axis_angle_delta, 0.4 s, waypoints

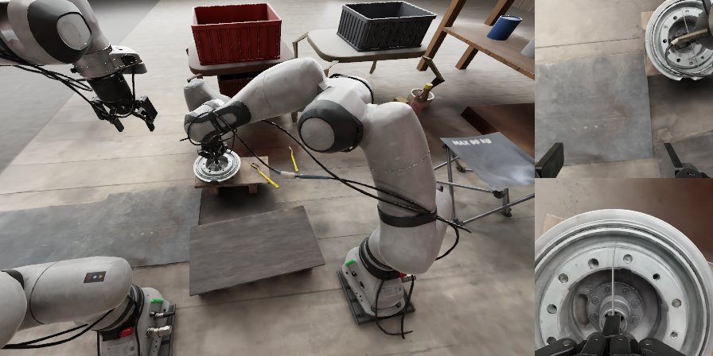R 513 108 149, 0 -1 -100, 17 -99 1, 3. L 407 293 425, 1 0 -100, -18 -98 0, 89. Camera -159 3 821, 62 -11 -78, -18 -98 0

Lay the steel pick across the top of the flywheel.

right position: 0.1 0.1 -0.2; rotation: -0.63 0.00 -0.78 0.8; gripper: 2.6
left position: 0.0 0.1 0.1; rotation: 0.27 0.79 -0.55 0.6
